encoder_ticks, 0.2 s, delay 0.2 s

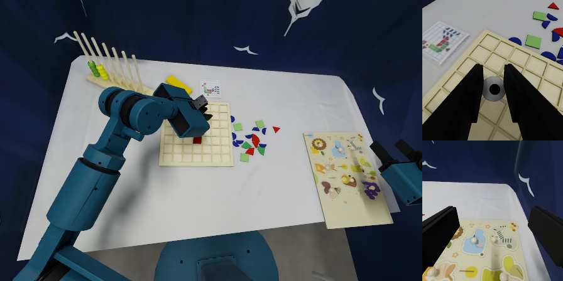R joints 69 -90 76 116 -31 -30 -152, 378 -429 129, 93 -2 -37, -2 -100 -1, 72. L joints -106 -103 121 -86 -21 69 32, 550 46 43, 29 -64 -71, -90 -44 2, 21. Camera 255 131 583, 35 -16 -92, -12 -99 12
2828,1025,2917,3371,1699,1706,321,72,842,876,3419,1065,1804,2835,2416,21

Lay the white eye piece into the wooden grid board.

2828,1025,2917,3371,1699,1706,321,72,883,904,3340,974,1824,2895,2452,20
